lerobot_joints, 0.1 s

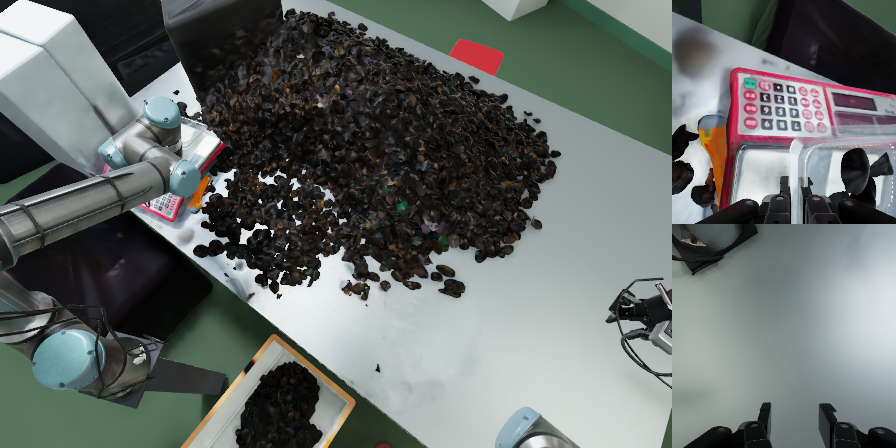R joints 62 -114 123 -99 -90 5, 342 -586 239, 0 0 -100, 55 84 0, 42. L joints 72 -79 110 -116 -68 -12, 545 620 140, 4 38 -92, 11 92 38, 10. Camera 58 -15 1018, 44 10 -89, 23 -97 0
{"right_j1.pos": 62.0, "right_j2.pos": -113.7, "right_j3.pos": 123.0, "right_j4.pos": -99.3, "right_j5.pos": -90.0, "right_j6.pos": 5.3, "right_grip.pos": 48, "left_j1.pos": 71.6, "left_j2.pos": -78.9, "left_j3.pos": 109.7, "left_j4.pos": -116.1, "left_j5.pos": -67.9, "left_j6.pos": -12.2, "left_grip.pos": 11}

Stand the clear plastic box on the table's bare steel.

{"right_j1.pos": 62.0, "right_j2.pos": -113.7, "right_j3.pos": 123.0, "right_j4.pos": -99.3, "right_j5.pos": -90.0, "right_j6.pos": 5.3, "right_grip.pos": 48, "left_j1.pos": 71.7, "left_j2.pos": -79.0, "left_j3.pos": 109.5, "left_j4.pos": -115.8, "left_j5.pos": -68.0, "left_j6.pos": -12.2, "left_grip.pos": 0}
